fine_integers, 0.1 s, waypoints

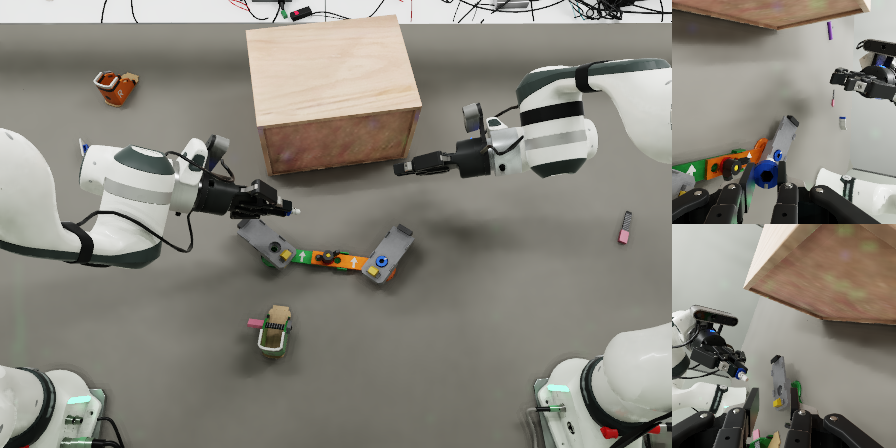R 430 -165 170, 1 95 -32, 35 -30 -89, 30. L 349 75 166, 1 -86 -51, -1 -51 86, 23. Camera -60 -3 1028, 40 -3 -92, -3 -100 2
42989,-16455,17044,-18706,-3349,-2520,2999,34890,7464,16589,21057,13,196,2336

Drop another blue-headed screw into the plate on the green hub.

45899,-22816,15819,-20611,-1924,-1144,2997,34235,7829,15146,23605,-125,121,2
